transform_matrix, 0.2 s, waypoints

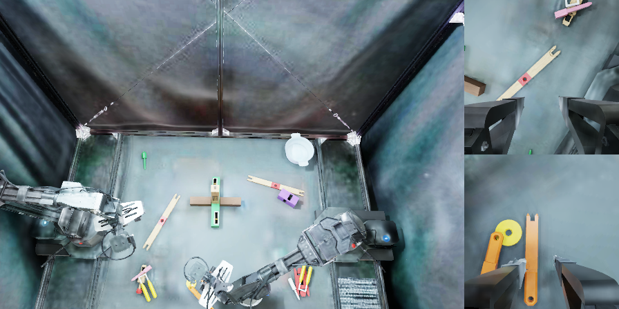R -161 29 37, 26 39 -88, 86 -51 3, 26. L -3 273 194, -1 -15 -99, -35 93 -14, 39. Camera -253 -18 1228, 43 -3 -90, 1 -100 3
right matrix: 0.443 0.857 0.263 -0.161 0.763 -0.514 0.391 0.029 0.470 0.027 -0.882 0.037; gripper: 0.026
left matrix: -0.936 -0.352 -0.013 -0.003 -0.346 0.925 -0.155 0.273 0.067 -0.140 -0.988 0.194; gripper: 0.039

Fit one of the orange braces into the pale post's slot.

right matrix: 0.451 0.854 0.261 -0.164 0.743 -0.521 0.419 0.036 0.494 0.005 -0.870 0.044; gripper: 0.025
left matrix: -0.933 -0.360 -0.002 -0.001 -0.356 0.924 -0.142 0.271 0.053 -0.131 -0.990 0.191
